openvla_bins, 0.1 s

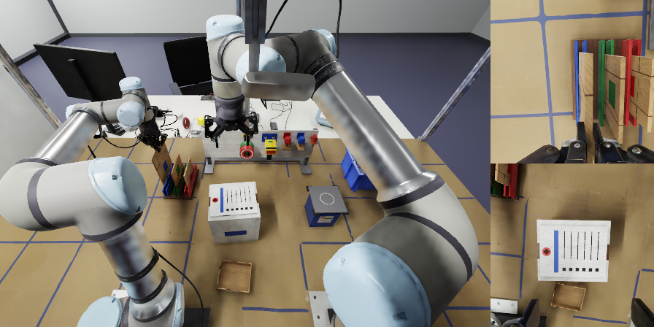R -39 -55 639, 0 68 73, 99 -9 8, 87. L -401 -65 970, 0 68 73, 100 2 -2, 8. Camera 926, 0 -68 -73

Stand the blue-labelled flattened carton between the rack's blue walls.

128 128 128 128 128 128 254 128 129 130 128 128 127 1
